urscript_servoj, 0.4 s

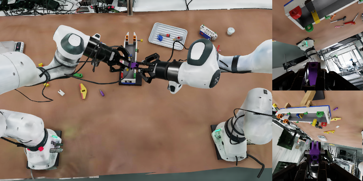R joints 70 -24 -12 -142 -114 176 -89, 234 -14 420, 48 75 -46, -88 38 -30, 22. L joints -14 -19 -32 -140 -88 123 -46, 261 19 380, -21 -86 -47, 87 -38 31, 23. Camera -271 20 1221, 43 -2 -90, -4 -100 0
servoj([1.2247, -0.4210, -0.2044, -2.4702, -1.9852, 3.0681, -1.5609]) # right
rq_move(191) # right
servoj([-0.2368, -0.3315, -0.5626, -2.4442, -1.5272, 2.1528, -0.8105]) # left
rq_move(189) # left

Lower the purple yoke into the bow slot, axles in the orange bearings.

servoj([1.2250, -0.4219, -0.2044, -2.4710, -1.9860, 3.0679, -1.5600]) # right
rq_move(254) # right
rq_move(148) # left
